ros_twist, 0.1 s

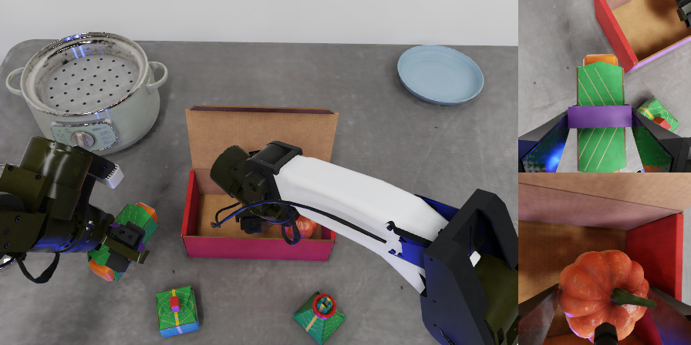R 354 -66 51, 32 -31 -89, -3 -95 32, 79. L 266 197 154, 36 -19 -91, -47 -88 0, 53. Camera 1 9 689, 57 -1 -82, -1 -100 1

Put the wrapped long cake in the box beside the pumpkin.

right_twist: {linear: {x: -0.001, y: -0.012, z: -0.052}, angular: {x: 0.00, y: 0.00, z: 0.00}}
right_gripper: {position: 0.039}
left_twist: {linear: {x: -0.012, y: 0.003, z: -0.020}, angular: {x: 0.05, y: 0.09, z: 0.01}}
left_gripper: {position: 0.011}
